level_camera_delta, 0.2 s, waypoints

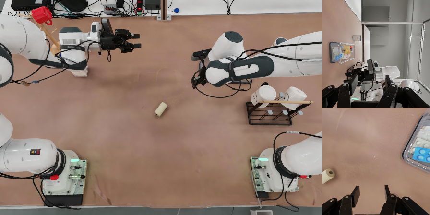R 183 920 478, -21 98 -5, 89 21 40, 54. L -118 734 616, 100 0 2, 0 -100 0, 61. Camera 1038, -2 93 36, 100 2 0

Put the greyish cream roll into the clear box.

R471503486502518495499 L500500500500500500499
